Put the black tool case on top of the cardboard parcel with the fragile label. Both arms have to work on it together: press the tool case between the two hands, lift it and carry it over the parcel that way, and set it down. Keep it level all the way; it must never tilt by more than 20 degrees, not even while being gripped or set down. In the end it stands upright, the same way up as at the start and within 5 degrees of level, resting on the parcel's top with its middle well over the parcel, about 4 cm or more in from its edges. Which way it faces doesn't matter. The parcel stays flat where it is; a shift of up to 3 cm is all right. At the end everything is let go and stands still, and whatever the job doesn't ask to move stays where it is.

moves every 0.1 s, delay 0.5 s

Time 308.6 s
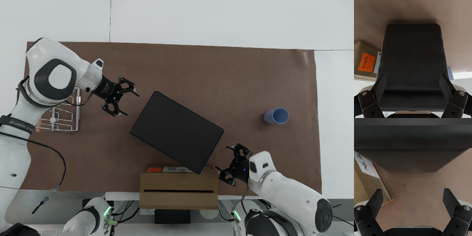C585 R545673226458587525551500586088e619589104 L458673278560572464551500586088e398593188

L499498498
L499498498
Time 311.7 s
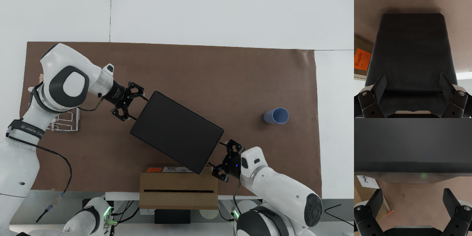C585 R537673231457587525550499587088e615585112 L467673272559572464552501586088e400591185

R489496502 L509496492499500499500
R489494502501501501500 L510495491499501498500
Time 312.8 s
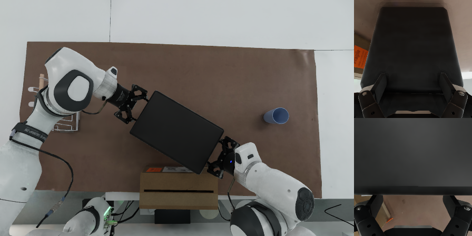C585 R534672233457587525551500586088e613583116 L470673270559572464551501586088e400591184

R472458512507501507500 L532470477496503494500
R471456512507501507500 L532472477496503494500
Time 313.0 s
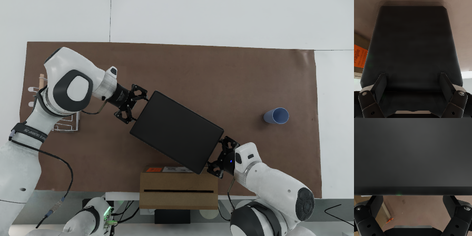C585 R534672233457587525551500586088e613583116 L470672271559572464551500586088e400590183

R469451513508501508500 L534470475495504494500
R469449512508501508500 L534467475495504494500
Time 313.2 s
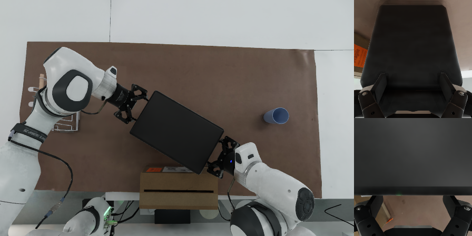C585 R534672233457587525551500586088e613583116 L470672271560572465551500586088e400590183

R469447512508501508500 L534464475495504494500
R469443512508501508500 L534460475495504494500
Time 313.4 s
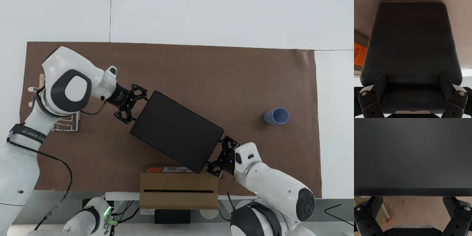C585 R534671234457587526551500586088e613583116 L471671270560572465551500586088e400590183

R469439512508501508500 L534456475496504494500
R470435512508501508500 L535451475496504494500
R471433511508501508500 L536447475496504494500
R472434510508501507500 L537446474495504494500
R473435509508501507500 L538447473495504494500
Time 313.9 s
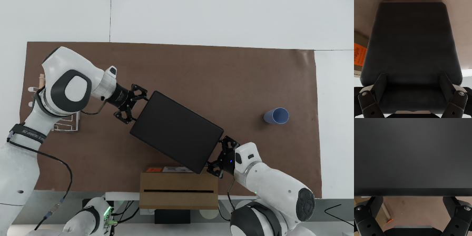C585 R534671234457587526551500586088e613583116 L471671270560572465551500586088e400590183

R473440508507502507500 L539452473496505494500
R473445507507502506500 L539456473496505494500
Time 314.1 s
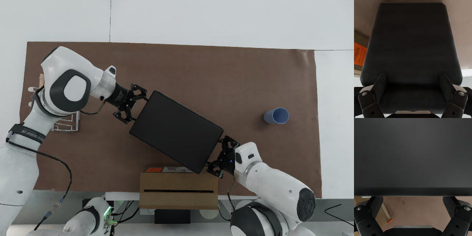C585 R533670234457586526551500586088e613583116 L470670270560572465551499586088e400590183

R473448507507502506500 L539460473496505494500
R473450507507502506500 L538462473496505494500
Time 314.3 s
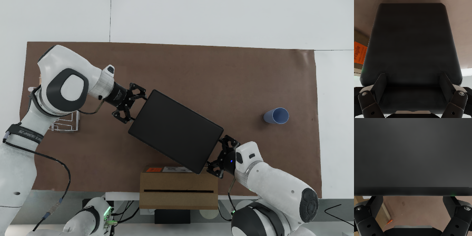C585 R533667235456586526550500586088e613583115 L470667271561572465550499586088e400590182

R473451507507502506500 L538462473496505494500
R473451507507502506500 L538462473496505494500
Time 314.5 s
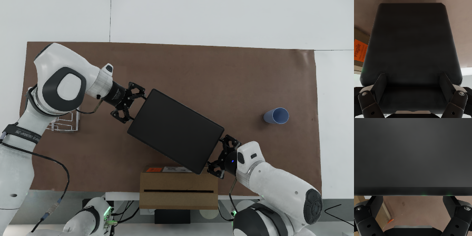C585 R533665235456586526550500587088e613584115 L470665271561572465550499586088e400589182

R473451507507502506500 L538462473496505494500
R473451507507502506500 L538462473496505494500
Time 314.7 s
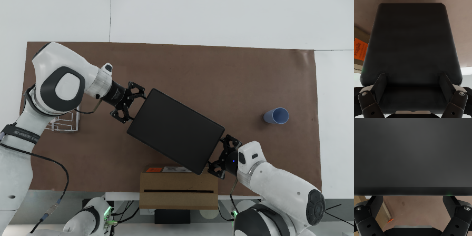C585 R533665235456586526550500587088e613584114 L470665271561572465550499587088e400589181

R473444507507502506500 L538455474496505494500
R474437507507502506500 L537447475496505494500
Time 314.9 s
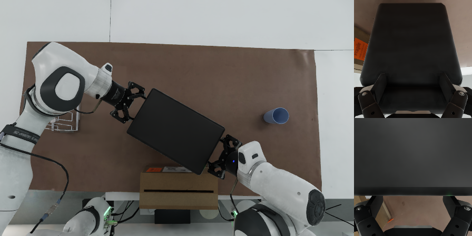C585 R533664235456586525550500587088e613584114 L470665271561572465550499587088e400589181

R474426508507502506500 L536436476496504494500
R474430507507502506500 L536439475496504494500
R475437508508502507500 L536445473496504494500
R476434508508502506500 L535442472495504495500
R476425509507503506500 L536432472495504495500
R477428509507503506500 L536436473495504495500
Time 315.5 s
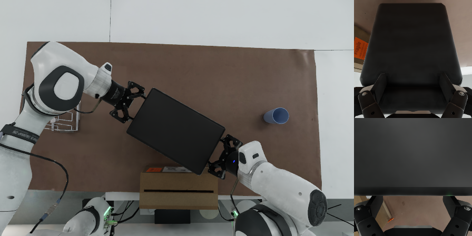C585 R533662235456586525549500587088e613584114 L470662271561571466550499587088e399589181

R476434510507503507500 L536443472495505495500
R476428510508503507500 L536436473495505495500
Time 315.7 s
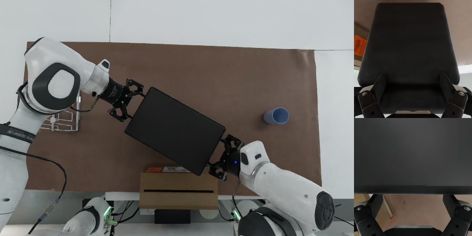C585 R532658235455586525549500587088e613584113 L469658272561572467550498587088e399589181

R476436509507503507500 L536445472495505495500
R476423509507504507500 L536431473495505495500
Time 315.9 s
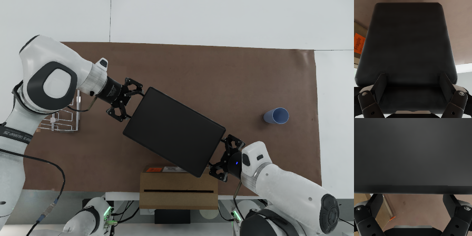C585 R533656235456586524548500588088e613584112 L469656272561572467550498587088e399589180

R476430509507504507500 L536439473495505495500
R476438509507504507500 L537446473495505495500
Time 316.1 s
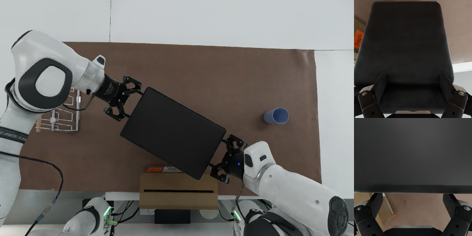C585 R532651235455586524548500588088e613585112 L469651272561572467549498587088e399588180

R476430509507504507500 L537438473495505495500
R476437509506504506500 L537445473495505495500
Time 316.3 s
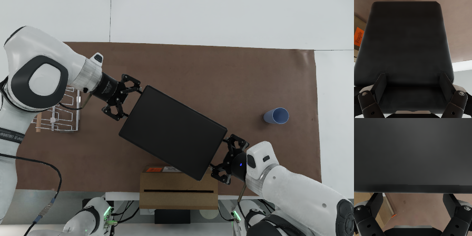C585 R532648235455586525548500588088e613585111 L469648273562572467549498587088e399588180

R476424507506503507500 L537432470495505495500
R476432507507503507500 L537439471495505495500
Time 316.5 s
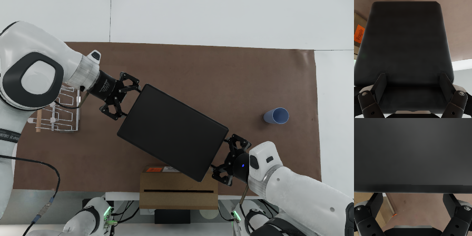C585 R532643235455586525548500588088e613585111 L469643273562572467549498587088e399588180

R476422505507503507500 L536430469495505495500
R476433506507503507500 L537440469495505495500
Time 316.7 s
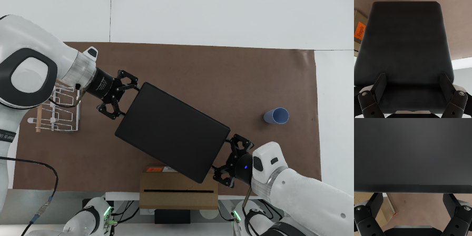C585 R532640235455586525548500588088e613585110 L469640273562572467549498587088e399588180

R478439495507501507500 L536446455495503494500
R478449496507501507500 L537457457495503494500
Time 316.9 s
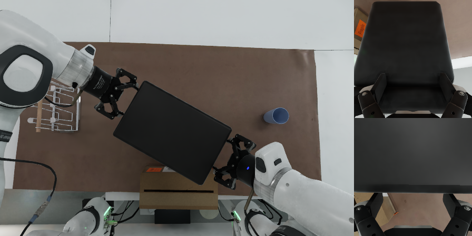C585 R532636235455586524548500588088e613585110 L469636273561572467549498587088e398588180

R480453486507499507500 L536460444495501494500
R480456489507500507500 L537464447495501494500
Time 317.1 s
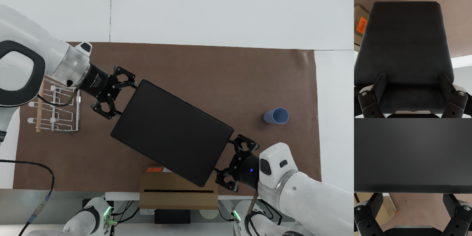C585 R532631235455586524548500588088e613585110 L469631272561572467549498587088e398588180

R480457486507499507500 L536465443495500493500
R481459480507498507500 L536467435496499493500
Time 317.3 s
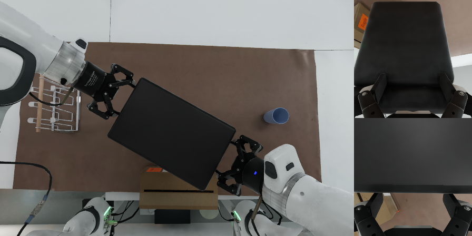C585 R532627234455586524548500588088e613585110 L469627272561572467549498587088e398588180

R480462485507498507500 L536469441496500493500
R482464479507497507500 L536470434496499493500
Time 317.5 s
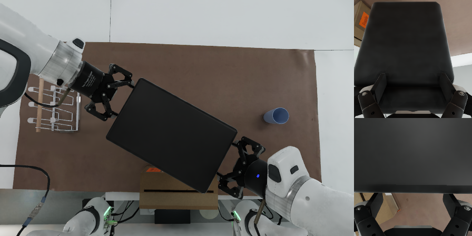C585 R532626233455586524547501588088e614586109 L469625270561572467549498587088e398587178

R481466485508498508500 L537470443496500493500
R483467484508498508500 L538471441497499493500
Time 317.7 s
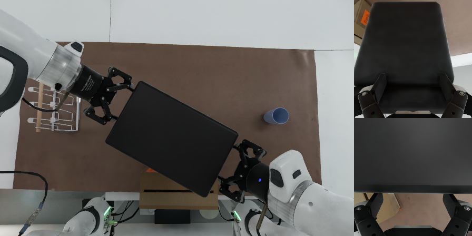C585 R533625230455586523546501589088e614586108 L468624267561572468548499588088e397586174

R484468479508497508500 L538471435497498493500
R484468484508498508500 L539471442497499493500
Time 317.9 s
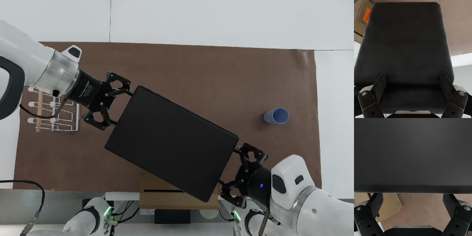C585 R533624227455586522545501589088e615587106 L468624262562572469546499589088e397584170

R484468478507497508500 L538470434497498493500
R483468485507498509500 L538470444497499493500
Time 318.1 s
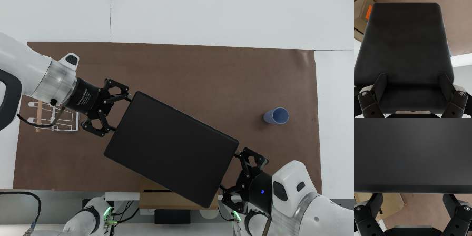C585 R533623224454587521543501590088e616588105 L467624258562572470545499589088e396582165

R483468484507497509500 L538470443497499493500
R484469479507496509500 L538470437497498493500
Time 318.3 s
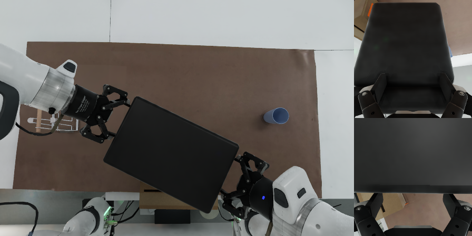C585 R533623221454587520542501591088e618589103 L467624255563572471544499590088e395581160

R484469484507497509500 L538470444497499493500
R484469478507496509500 L538470437497498493500
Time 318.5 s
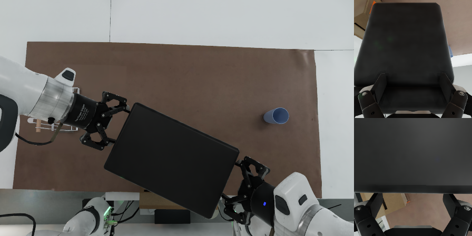C585 R534623219454587520541501591088e619590101 L467624251563572472542499591088e395580156

R483469484507498509500 L538470446497499493500
R483470482507497510500 L538470444497499493500
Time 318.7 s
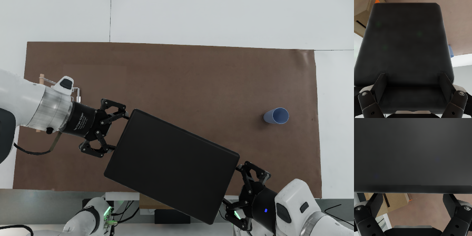C585 R534623216454587519539501592088e620592100 L467624247564572473541499591088e394580151

R484470478507496510500 L537470438497498493500
R484471483507497510500 L537470446497499493500
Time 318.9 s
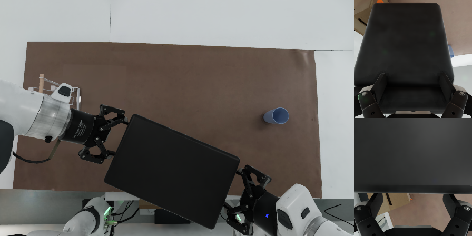C585 R534623212454587517537501593088e622593098 L467624242564572474538499592088e393580145

R484471477506496510500 L537469438497498493500
R483471484506497510500 L537469447497499493500
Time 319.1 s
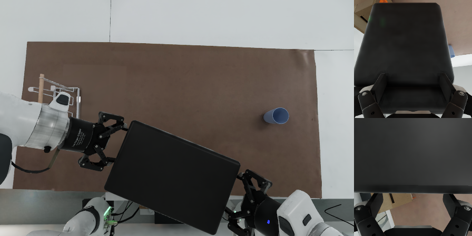C585 R535623209454587517535501594088e623595096 L466624238565572475537499593088e392580140

R484471482506497510500 L536469446497499492500
R484471477506496510500 L536469440497498492500
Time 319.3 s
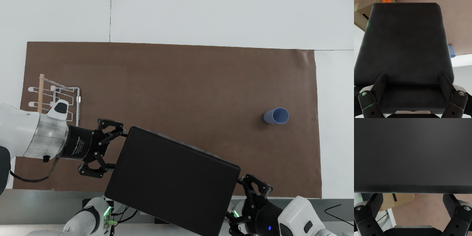C585 R535623207453587516534501594088e624596095 L466624234565572476535499594088e392580135

R483471482506497510500 L536469447497499492500
R484472477506496511500 L535469440498498493500
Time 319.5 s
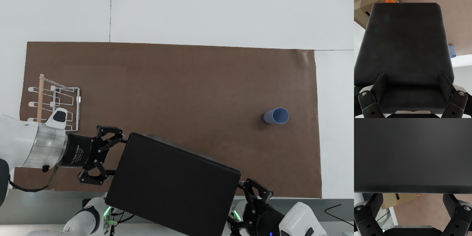C585 R536623203453587515532501595088e626598094 L466624230566572478534499594088e391581130

R484472475506496511500 L534468439498497493500
R483473481506497511500 L534468447498498493500
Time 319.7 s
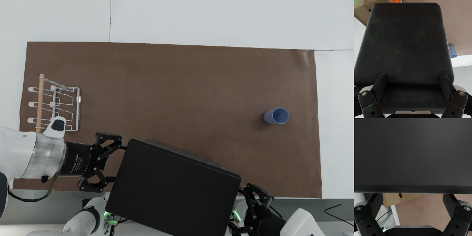C585 R536623201453587514531501595088e627599093 L466624226566572478532499595088e390581126

R484474477506496511500 L534470442498498493500
R484476473506495511500 L533471437498497493500
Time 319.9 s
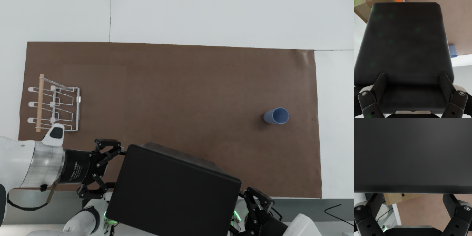C585 R536623198453587514529501596088e628600092 L466624222567572479531499595088e390582122

R484476474505496511500 L533472439498497493500
R485480472505495511500 L533475437498497492500
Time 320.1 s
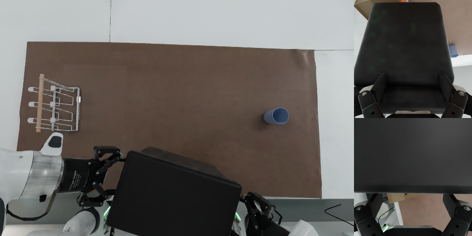C585 R537623194453587512527501596088e630602090 L466624217567572481529499596088e389585115

R485484471506495511500 L532479436498497492500
R484490477506497511500 L531485446498498492500
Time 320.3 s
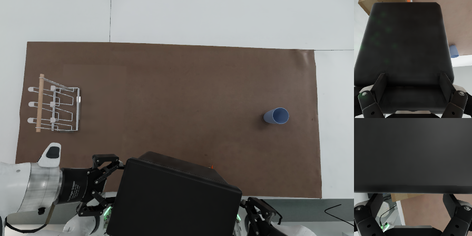C585 R537623192452587512526501597088e631604089 L466623213567572482527499596088e388586111

R483495483506498511500 L531489455499499492500
R483493491506499511500 L531488466499501493500
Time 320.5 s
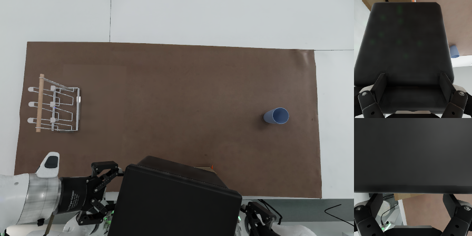C585 R538623188452587510523501597088e633606088 L466624207568572484524499597088e387590104

R482490497506500511500 L531484474499501493500
R482488500506501511500 L530482479499502493500
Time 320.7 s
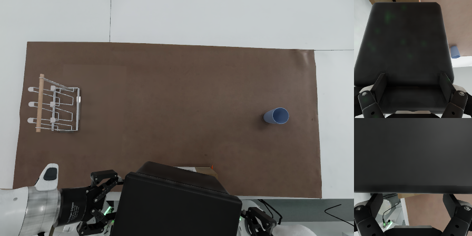C585 R538624184452587509520502598088e635609087 L466625201568571485522499598088e386594098

R482487502505501511500 L529480482499502493500
R484488502505501509500 L527483483499503494500
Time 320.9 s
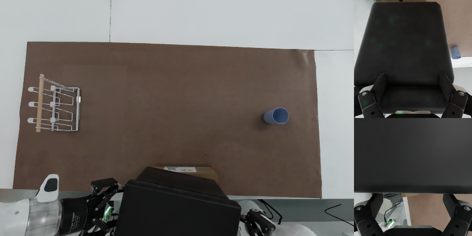C585 R538626181452587508519502598088e637611086 L466626197569571486520500598088e386596094

R485492502505501508500 L524489485499503496500
R485490502505501508500 L523489485499503496500
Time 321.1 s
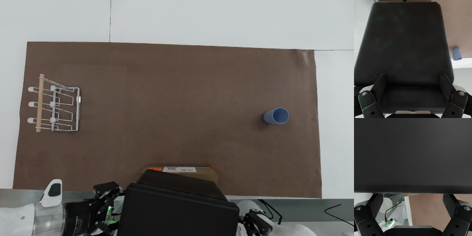C585 R539630179452587507518502598088e638613084 L466630194569571487519500598088e386599091

R486494501504501507500 L521493485499503497500
R488498501504501506500 L520497486499503498500
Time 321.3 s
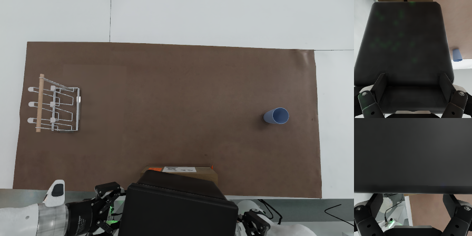C585 R539631179452587507517502598088e638614084 L466631194569571487519500598088e386600090

R489500501504501506500 L518500486
R489501501504501506500 L518501486
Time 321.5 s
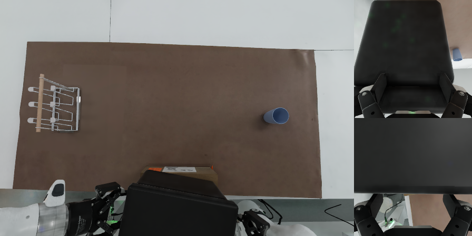C585 R539632179452587507517502598088e638614084 L467631194569571487519500598088e386600090

R490504500503501505500 L516503487499502499500
R492506500503501504500 L515506487
R493508500502501503500 L513508488499502501500
R495510499502501502500 L512510488
R495510499502501502500 L512510488
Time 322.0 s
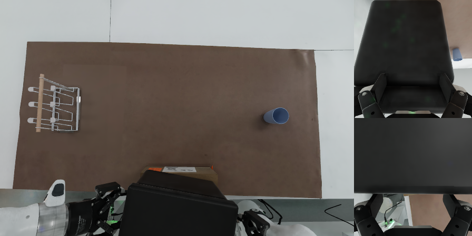C585 R539632179452587507518502598088e638615084 L467631194570571487519500598088e385600090

R495509499502501502500 L512510488
R496508499502500502500 L512510489
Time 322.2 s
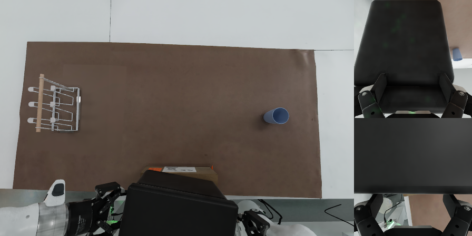C585 R539632179451587507518502598088e638615084 L467631194570571487519500598088e385600090

R496507499502500503500 L512510489
R497507499502500502500 L512510489
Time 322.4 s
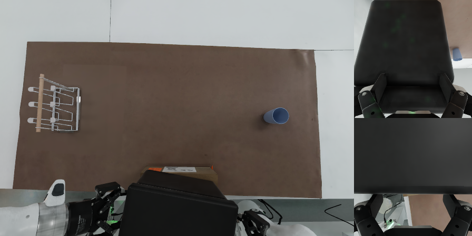C585 R539632179451587507518502598089e639615083 L467631194570570487519500598088e385600090

R497507499502500502500 L512510489
R497507499502500502500 L512510489
